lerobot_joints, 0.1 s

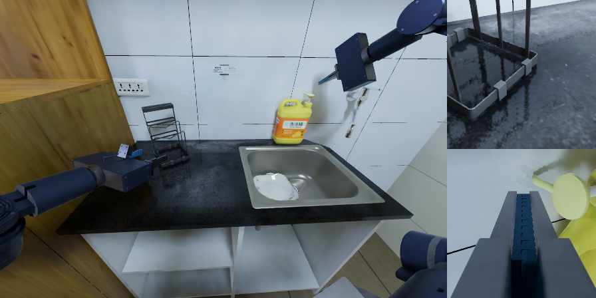R joints 50 36 149 60 102 -59 -83, 621 -674 481, 81 -6 -58, -58 4 -82, 0. L joints -32 70 31 -111 -14 35 -114, 601 28 299, 72 -64 -27, -67 -75 1, 92. Torso joints 268. Base. Head -23 31. Camera 143 -29 572, 79 -33 -52, -38 -92 1
{"right_j1.pos": 49.5, "right_j2.pos": 36.5, "right_j3.pos": 149.3, "right_j4.pos": 60.5, "right_j5.pos": 102.0, "right_j6.pos": -58.8, "right_j7.pos": -82.5, "right_grip.pos": 0, "left_j1.pos": -32.1, "left_j2.pos": 70.0, "left_j3.pos": 30.9, "left_j4.pos": -111.5, "left_j5.pos": -13.6, "left_j6.pos": 34.7, "left_j7.pos": -113.8, "left_grip.pos": 100, "t1.pos": 267.5, "forward.pos": 0.0, "left.pos": 0.0, "turn_left.pos": 0.0, "pan.pos": -23.0, "tilt.pos": 31.5}

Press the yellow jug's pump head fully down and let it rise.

{"right_j1.pos": 46.4, "right_j2.pos": 36.5, "right_j3.pos": 146.3, "right_j4.pos": 62.4, "right_j5.pos": 102.1, "right_j6.pos": -53.2, "right_j7.pos": -80.8, "right_grip.pos": 0, "left_j1.pos": -32.1, "left_j2.pos": 70.0, "left_j3.pos": 30.9, "left_j4.pos": -111.5, "left_j5.pos": -13.6, "left_j6.pos": 34.7, "left_j7.pos": -113.8, "left_grip.pos": 100, "t1.pos": 267.5, "forward.pos": 0.0, "left.pos": 0.0, "turn_left.pos": -0.1, "pan.pos": -22.9, "tilt.pos": 31.5}
